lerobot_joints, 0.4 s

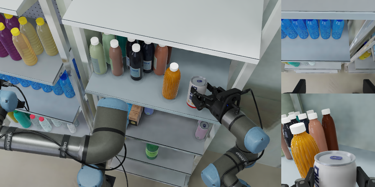R joints -40 -47 -120 -31 84 12, 367 -95 576, 71 65 -29, 63 -76 -16, 65. L joints 11 -75 -93 -107 62 101, 190 670 410, 49 -1 -87, 1 -100 1, 88. Camera -245 -25 1505, 49 13 -86, 26 -96 0
{"right_j1.pos": -39.7, "right_j2.pos": -47.0, "right_j3.pos": -120.1, "right_j4.pos": -30.7, "right_j5.pos": 83.8, "right_j6.pos": 12.0, "right_grip.pos": 75, "left_j1.pos": 10.6, "left_j2.pos": -74.6, "left_j3.pos": -93.5, "left_j4.pos": -107.1, "left_j5.pos": 62.3, "left_j6.pos": 100.9, "left_grip.pos": 100}

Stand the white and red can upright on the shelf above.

{"right_j1.pos": -41.1, "right_j2.pos": -55.5, "right_j3.pos": -129.9, "right_j4.pos": 2.3, "right_j5.pos": 79.4, "right_j6.pos": 1.5, "right_grip.pos": 28, "left_j1.pos": 10.6, "left_j2.pos": -74.6, "left_j3.pos": -93.5, "left_j4.pos": -107.1, "left_j5.pos": 62.3, "left_j6.pos": 100.9, "left_grip.pos": 100}
